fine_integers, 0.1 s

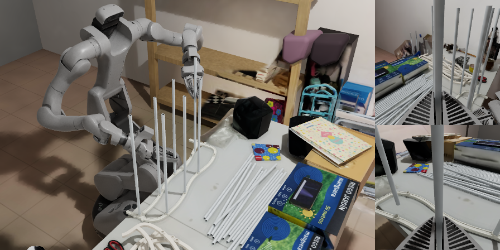R 324 -148 99, 66 57 -49, 66 -75 0, 10. L 330 -1 359, 61 -69 -38, -75 -67 0, 11. Base. Camera 1209 -1249 1246, -49 66 -56, 80 59 0
32392,-14819,9870,-22859,-8605,-13446,1047,33010,-120,35864,20880,-9326,13955,1085,0,0,0

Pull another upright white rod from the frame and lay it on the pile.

32240,-14898,9603,-22947,-8556,-13303,3618,35862,232,35750,21182,-8794,14093,0,-4,1,-1
